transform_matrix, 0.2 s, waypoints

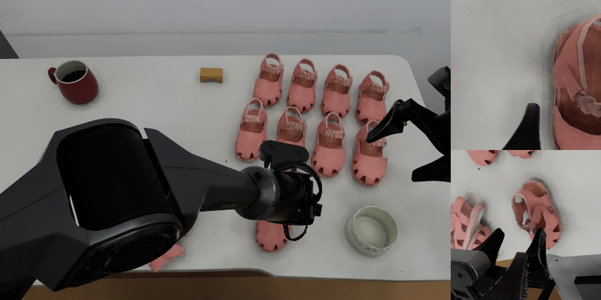R 269 -256 226, 10 47 -88, -45 -76 -46, 96. L 251 -75 89, 35 -8 -93, -25 -97 -2, 81. Camera -8 24 712, 52 -1 -86, -3 -100 0
right matrix: 0.885 -0.453 0.102 0.269 -0.445 -0.765 0.465 -0.256 -0.133 -0.458 -0.879 0.226; gripper: 0.096
left matrix: 0.900 -0.252 0.355 0.251 -0.241 -0.967 -0.076 -0.075 0.362 -0.018 -0.932 0.089; gripper: 0.081

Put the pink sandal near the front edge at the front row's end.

right matrix: 0.886 -0.452 0.102 0.270 -0.444 -0.766 0.465 -0.256 -0.132 -0.457 -0.880 0.226; gripper: 0.097
left matrix: 0.842 -0.252 0.478 0.267 -0.219 -0.968 -0.124 -0.085 0.493 0.000 -0.870 0.080; gripper: 0.090
